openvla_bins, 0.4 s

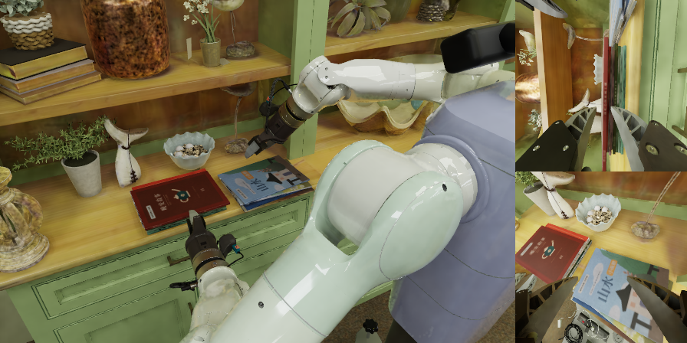R 0 -58 1070, -55 52 65, 58 -32 75, 78. L -166 119 962, -36 -53 77, 0 82 57, 22. Camera 677, 0 -83 -56

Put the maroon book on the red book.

128 128 128 128 128 128 255 127 127 128 128 128 129 0
